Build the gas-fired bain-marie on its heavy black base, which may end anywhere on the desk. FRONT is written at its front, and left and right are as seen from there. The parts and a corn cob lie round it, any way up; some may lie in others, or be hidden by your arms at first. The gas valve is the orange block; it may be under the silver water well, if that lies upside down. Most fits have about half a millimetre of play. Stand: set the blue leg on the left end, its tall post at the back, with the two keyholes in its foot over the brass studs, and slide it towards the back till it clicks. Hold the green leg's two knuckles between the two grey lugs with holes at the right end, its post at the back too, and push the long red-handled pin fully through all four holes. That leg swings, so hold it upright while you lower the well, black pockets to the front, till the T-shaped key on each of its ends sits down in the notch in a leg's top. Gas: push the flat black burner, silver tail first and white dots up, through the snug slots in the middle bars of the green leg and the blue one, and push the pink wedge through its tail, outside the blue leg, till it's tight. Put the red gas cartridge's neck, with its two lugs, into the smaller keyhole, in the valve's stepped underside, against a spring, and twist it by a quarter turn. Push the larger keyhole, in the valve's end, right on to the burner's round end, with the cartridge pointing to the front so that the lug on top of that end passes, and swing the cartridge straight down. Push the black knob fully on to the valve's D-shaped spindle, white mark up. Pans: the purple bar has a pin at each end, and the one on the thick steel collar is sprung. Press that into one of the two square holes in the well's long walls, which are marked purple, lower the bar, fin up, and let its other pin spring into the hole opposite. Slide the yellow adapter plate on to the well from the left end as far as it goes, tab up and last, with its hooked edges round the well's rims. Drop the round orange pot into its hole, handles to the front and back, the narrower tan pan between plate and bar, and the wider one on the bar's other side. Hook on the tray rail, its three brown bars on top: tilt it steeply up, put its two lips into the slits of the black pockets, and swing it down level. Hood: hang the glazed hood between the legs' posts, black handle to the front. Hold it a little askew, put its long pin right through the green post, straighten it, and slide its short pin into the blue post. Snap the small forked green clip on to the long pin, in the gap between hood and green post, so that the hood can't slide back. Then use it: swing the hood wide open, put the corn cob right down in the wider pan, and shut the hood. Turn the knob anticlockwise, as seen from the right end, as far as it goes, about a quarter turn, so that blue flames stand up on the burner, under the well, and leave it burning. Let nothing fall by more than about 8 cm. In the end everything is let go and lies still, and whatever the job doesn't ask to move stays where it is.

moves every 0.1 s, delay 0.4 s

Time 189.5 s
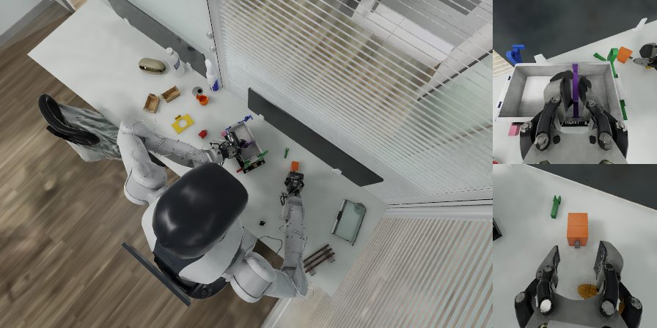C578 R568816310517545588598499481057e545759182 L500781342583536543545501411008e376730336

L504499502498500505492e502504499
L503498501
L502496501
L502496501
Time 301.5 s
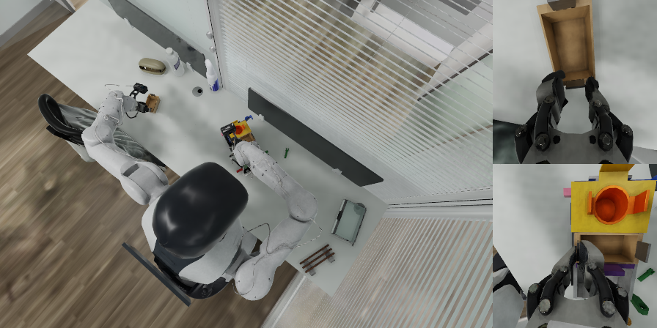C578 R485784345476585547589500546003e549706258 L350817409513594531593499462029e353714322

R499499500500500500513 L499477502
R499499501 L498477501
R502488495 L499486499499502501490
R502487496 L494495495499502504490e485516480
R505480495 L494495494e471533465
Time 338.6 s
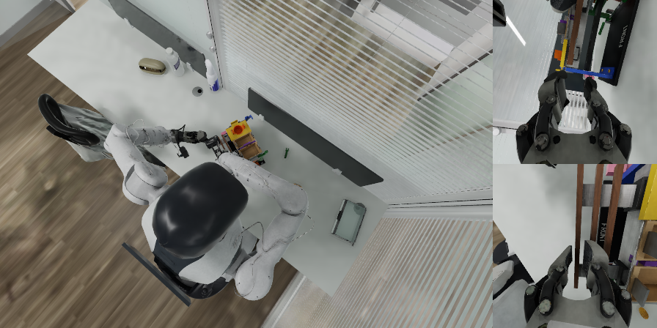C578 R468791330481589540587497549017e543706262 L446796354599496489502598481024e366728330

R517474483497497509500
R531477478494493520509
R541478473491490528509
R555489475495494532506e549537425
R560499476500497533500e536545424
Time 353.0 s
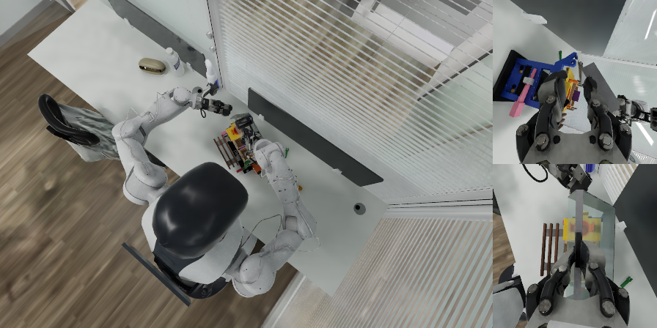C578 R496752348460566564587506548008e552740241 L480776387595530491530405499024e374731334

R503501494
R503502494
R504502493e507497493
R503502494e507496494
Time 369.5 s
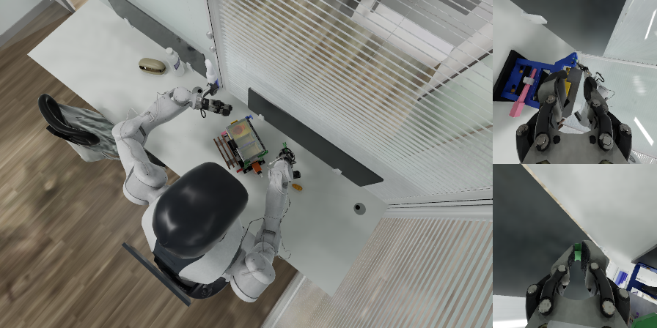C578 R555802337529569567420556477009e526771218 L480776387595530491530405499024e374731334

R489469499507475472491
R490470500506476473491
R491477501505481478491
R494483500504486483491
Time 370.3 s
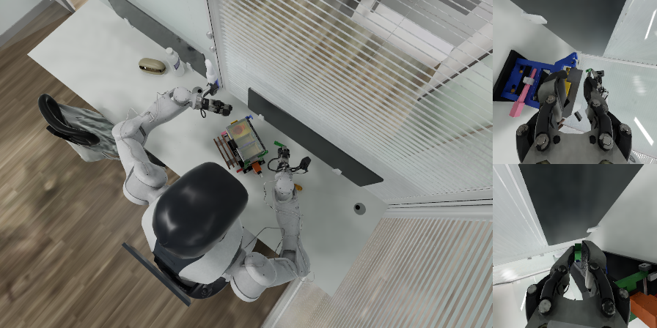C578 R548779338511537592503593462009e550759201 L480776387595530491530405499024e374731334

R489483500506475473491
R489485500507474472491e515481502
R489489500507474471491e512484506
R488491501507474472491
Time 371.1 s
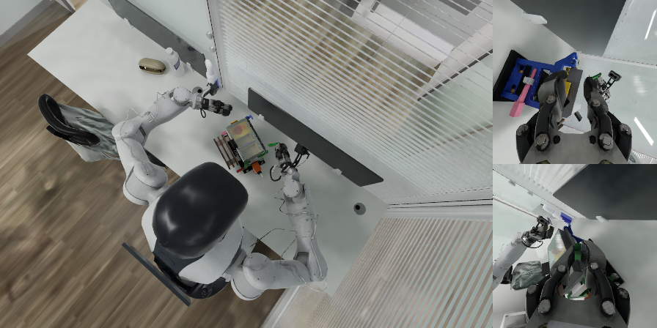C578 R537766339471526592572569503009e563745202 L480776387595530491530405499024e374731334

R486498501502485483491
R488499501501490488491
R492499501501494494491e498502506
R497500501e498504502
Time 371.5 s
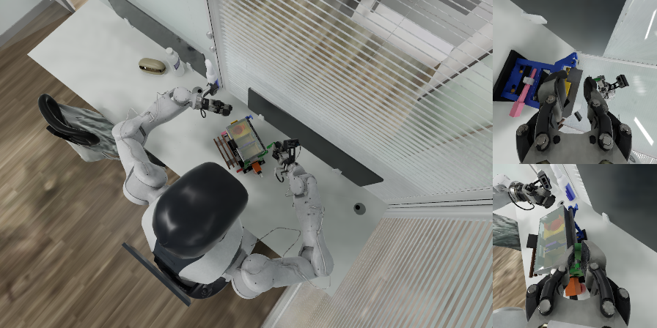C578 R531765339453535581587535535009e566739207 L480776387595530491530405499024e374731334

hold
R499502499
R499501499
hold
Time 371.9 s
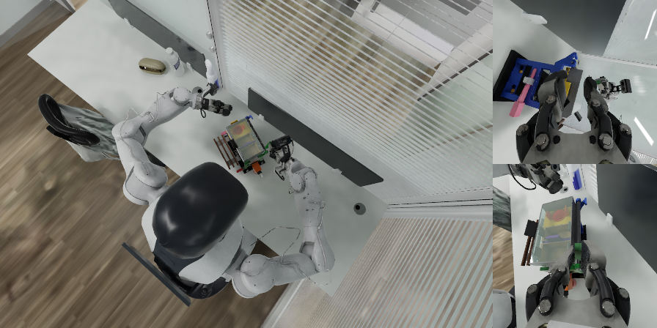C578 R528764339450539577586526543009e566737211 L480776387595530491530405499024e374731334

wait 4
R499504499
R499506499
R499507499500500501491
R500505499
R500504500
R499505500
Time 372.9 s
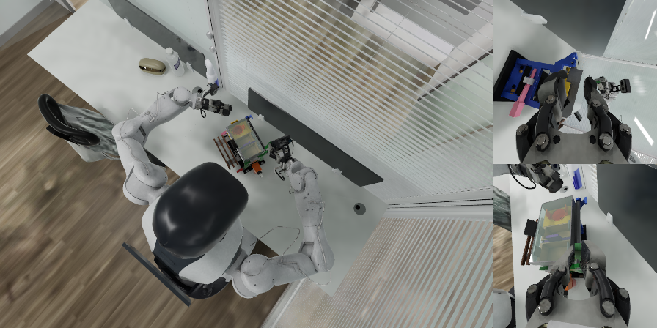C578 R528766339449539577586526544009e566738211 L480776387595530491530405499024e374731334

R499504500
hold
hold
hold
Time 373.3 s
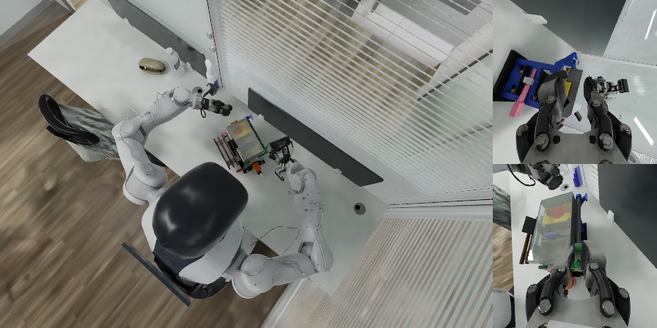C578 R527768338449539577586526544009e566739211 L480776387595530491530405499024e374731334

hold
hold
R500502501
R500503501
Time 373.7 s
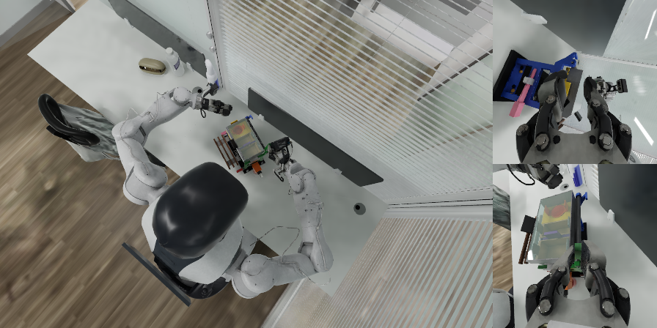C578 R527768338449539577586526544009e566739210 L480776387595530491530405499024e374731334

R499504501
R498504500
R498503500
hold
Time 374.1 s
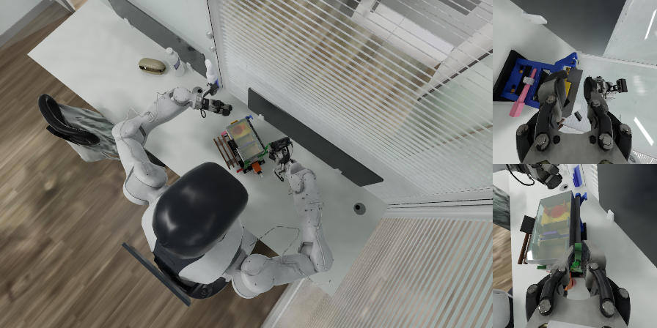C578 R527769339449539577586526543009e566739211 L480776387595530491530405499024e374731334

hold
hold
R499501500
R499503499
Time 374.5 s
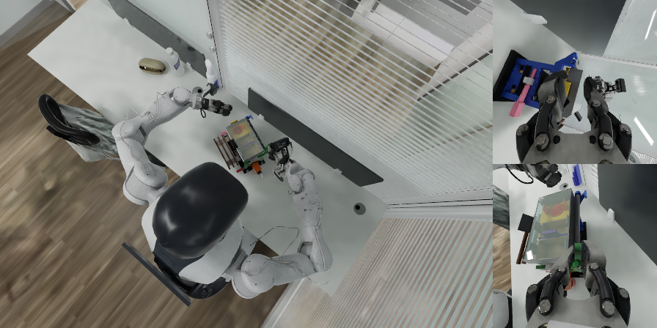C578 R527770339449539577586526543009e565740211 L480776387595530491530405499024e374731334

R499504498
R500504498
R500504498
R499505499
R500505499
R499506499
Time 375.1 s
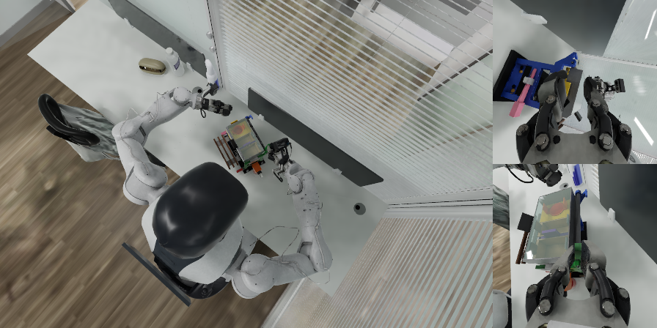C578 R527771338449539577586526544009e565740210 L480776387595530491530405499024e374731334

R499507499
R498508498
R499504499
R499503499
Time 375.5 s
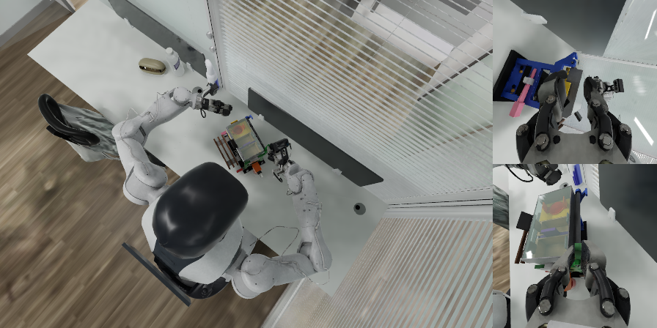C578 R526772338449538577586526544009e565740210 L480776387595530491530405499024e374731334

R499503499
R499503499
R499503499
R500503499
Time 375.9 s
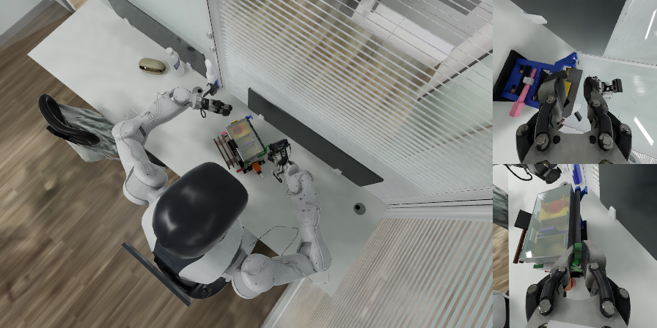C578 R526774338449538577586526544009e565741210 L480776387595530491530405499024e374731334

R500503499
R499502499
R499504498
R499505498
R499506498
R499507497
R499507497
R499507497
R499507497
R499507497
R499507497
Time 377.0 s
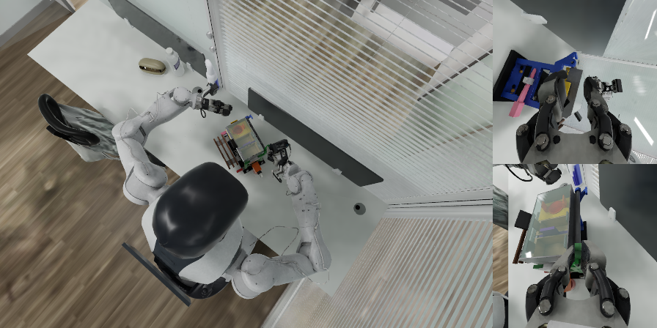C578 R526774338449537578586526544009e565741210 L480776387595530491530405499024e374731334

R499507497
R499507497
R499507497
R500505497
R501504497499499500491
R500504497
R500504498
R500504498
R500504498
R500504498
R500504498
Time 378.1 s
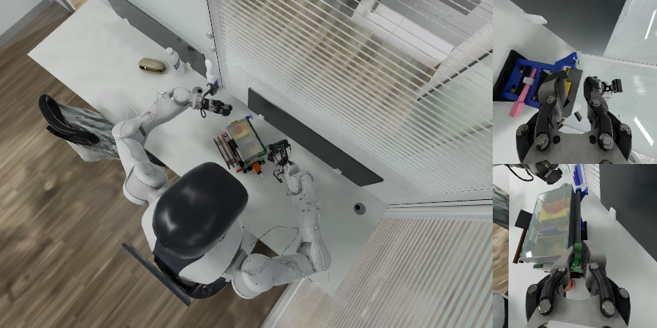C578 R526774338449537577586526544009e565741210 L480776387595530491530405499024e374731334

R500504498
R500504498
R501502499
R501499500500500501492
R502497501
R502495502501501500491
R502495502
R502496501
R502496501
R502496501
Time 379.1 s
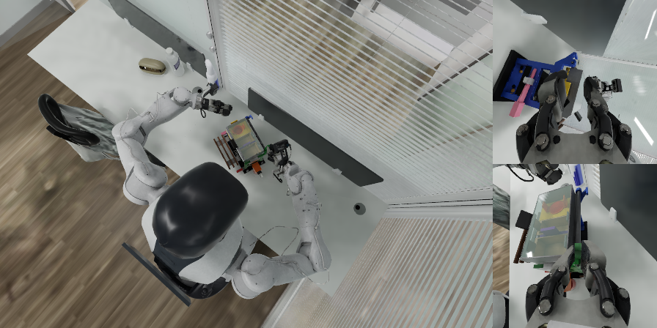C578 R526774338449537577586527544009e565741210 L480776387595530491530405499024e374731334

R502496501
R502496501
R502496501
R501497501
R501498501
R501498501
R501498501
R501498501
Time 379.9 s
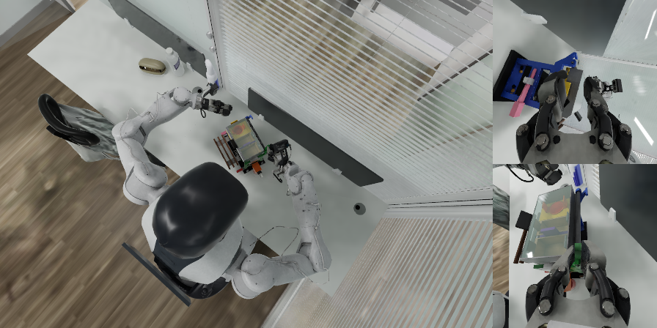C578 R526773338449537578586526544009e565741210 L480776387595530491530405499024e374731334

R501498501
hold
hold
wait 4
R499503499
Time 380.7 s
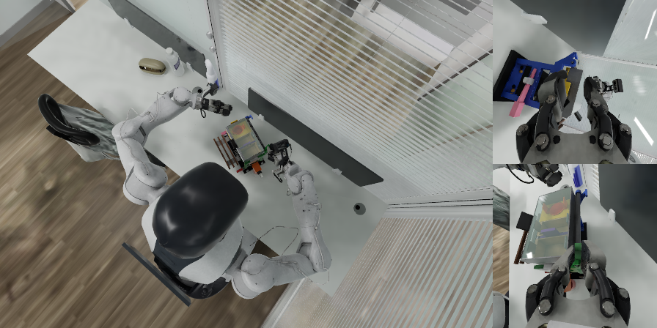C578 R527772338449536578586526544009e565741210 L480776387595530491530405499024e374731334

R499505499
R498506498
R498508497498499500492
R498509496
R497511496
R497511495
R497511495498499499492
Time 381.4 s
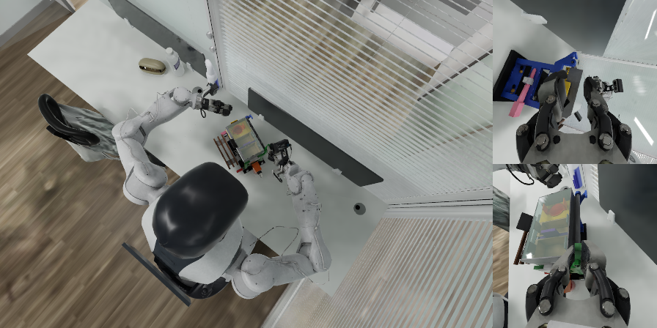C578 R527772338449535578586526544009e565741210 L480776387595530491530405499024e374731334

R497509496
R497509496
R497509496
R497509496
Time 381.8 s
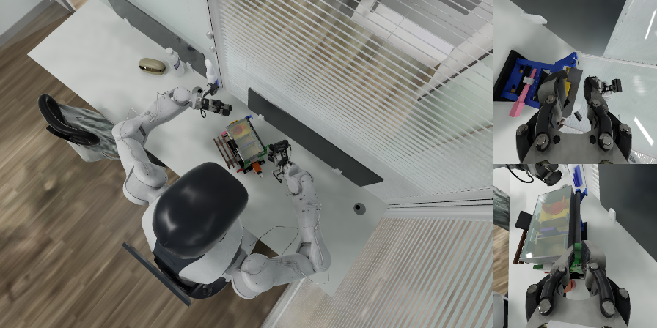C578 R526774338449536578586526544009e564741209 L480776387595530491530405499024e374731334

R497509496
R497509496
R497509496
R497509496
R499505495498499500516
R501502494499499500516
R507497484499499500512
R511492476
R512495477
R508498482
R501501489
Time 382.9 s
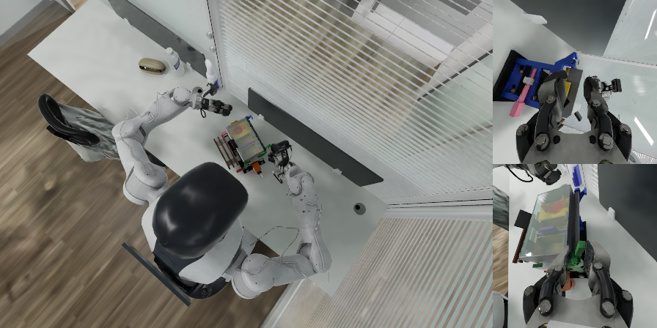C578 R528773336449535578586527544023e565740207 L480776387595530491530405499024e374731334

R498503495
R496505497
R497505497
R497505497
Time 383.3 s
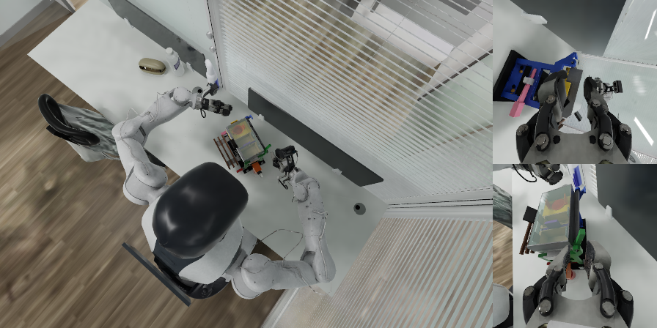C578 R533769330449535579586526544023e567738201 L480776387595530491530405499024e374731334

R497505497
R497505497
R498503498
R498502498
R499502499
R499501499
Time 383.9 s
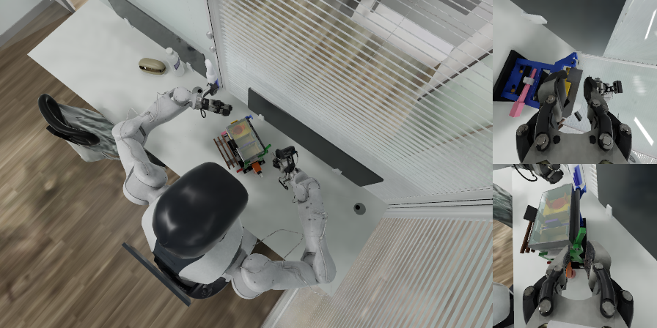C578 R532770329449536578586526544023e567738201 L480776387595530491530405499024e374731334

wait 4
R490498497503500495500
R480494494506500490500
R478492494507500492500
R483493496507500494500
R475491497512501491500
R464487496517501487500
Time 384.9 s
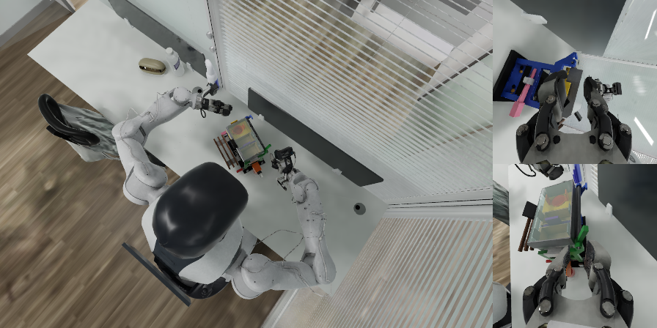C578 R528770328452538579587518545023e567738199 L480776387595530491530405499024e374731334

R448485496520499484500
R442484499522498483500
R444490500518495485500
R455499500513494487500e488519513
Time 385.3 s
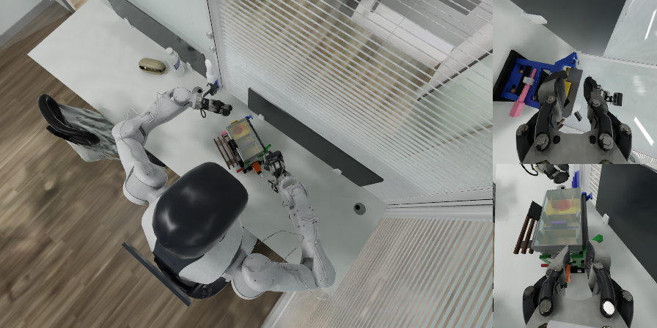C578 R519766327458531586589497545023e566740197 L480776387595530491530405499024e374731334

R471502501509496490500e490515509
R481504501506498494500
R481511502508498491500
R475517502512497488500
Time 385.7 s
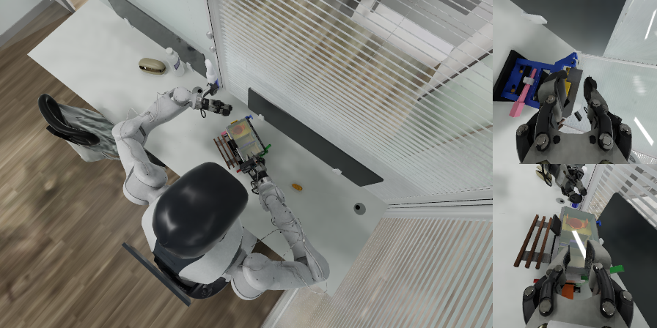C578 R498762327460518590582463543023e562745199 L480776387595530491530405499024e374731334

R477518501511497491500
R484517502509498493500
R492509502505499496500
R496503500
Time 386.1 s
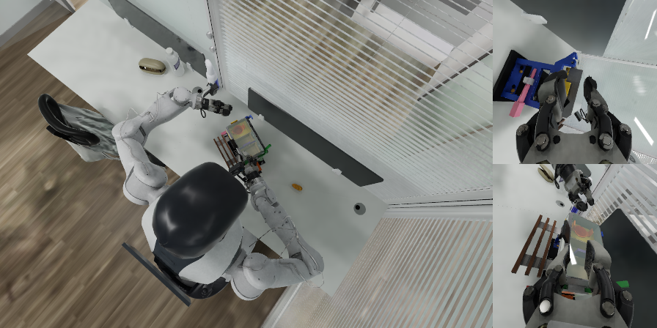C578 R490766327460512591574446540023e559750203 L480776387595530491530405499024e374731334

hold
hold
hold
hold
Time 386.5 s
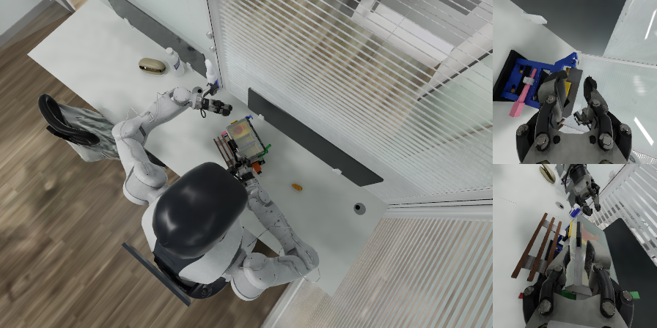C578 R486770327459508591570439537023e556753205 L480776387595530491530405499024e374731334

hold
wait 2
R497501508
R494502513
R493501514
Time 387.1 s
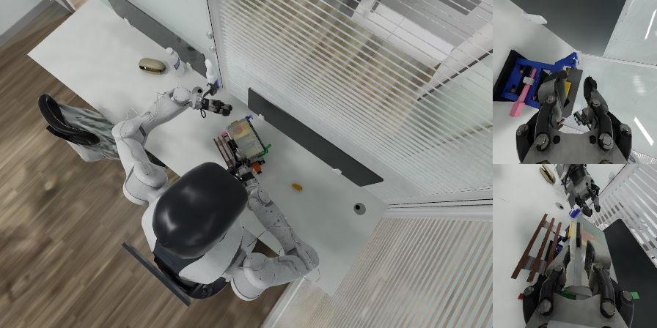C578 R486770327459508591570439537023e556753206 L480776387595530491530405499024e374731334

R495501512
R498502508
R499502506
R499502507
R498502507
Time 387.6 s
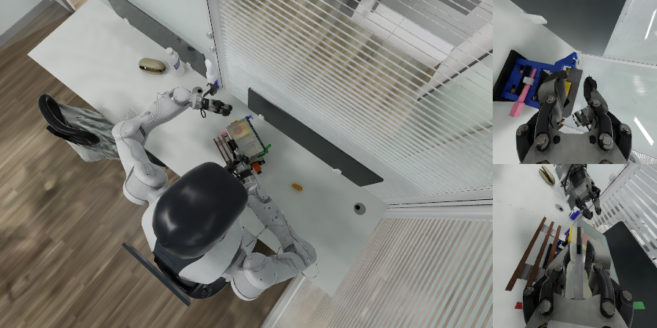C578 R483770332458506591570439537023e554755210 L480776387595530491530405499024e374731334

R499502507
R499502507
R500502506
R501502503499501499476
